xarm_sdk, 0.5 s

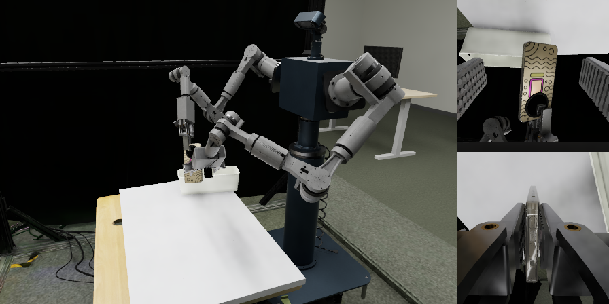R 471 -95 248, 11 45 -89, -56 -71 -43, 10. L 461 95 212, -6 -76 -64, 100 -7 -1, 78. Camera 741 1147 684, -32 -88 -34, -94 34 0
right.set_servo_cartesian([471.1, -95.5, 247.8, -154.1, 9.9, -33.5])
right.set_gripper_position(101)
left.set_servo_cartesian([461.2, 94.7, 211.9, -178.9, 50.0, 86.7])
left.set_gripper_position(820)

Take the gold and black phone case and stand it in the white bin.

right.set_servo_cartesian([477.0, -140.5, 276.5, -172.8, 10.2, -67.9])
right.set_gripper_position(41)
left.set_servo_cartesian([463.1, 95.6, 212.6, -178.7, 50.1, 86.9])
left.set_gripper_position(850)
